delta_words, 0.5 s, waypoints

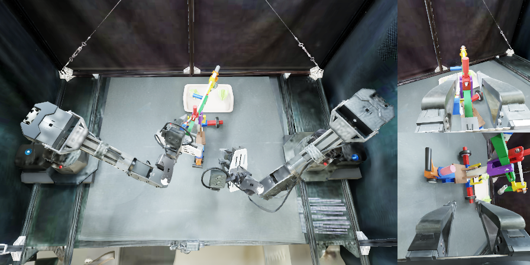R 92 817 286, -47 56 68, 6 -75 66, 28. L -15 724 377, 37 5 93, 93 -2 -37, 30. Camera 974, 1 91 42, 100 -2 0

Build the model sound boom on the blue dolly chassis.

R right 21 up 10 away 20 tipaway 5 ccw 2 open 1 L right 1 up 5 away 2 tipright 1 open 1
